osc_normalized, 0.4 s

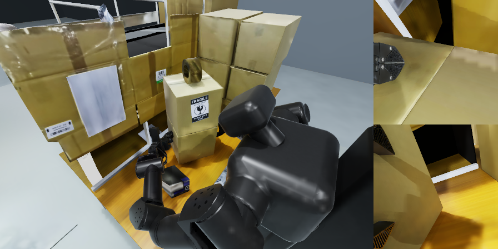R 420 -414 172, 86 3 -51, -49 31 -81, 103. L 547 -178 200, 37 -89 -26, -87 -43 24, 0. Camera -9 375 941, 46 -60 -65, -79 -61 0

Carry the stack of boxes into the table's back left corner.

[-0.001, 0.007, 0.272, -0.015, 0.007, 0.001, -1.00, -0.002, 0.023, 0.272, -0.005, -0.004, -0.003, 1.00]
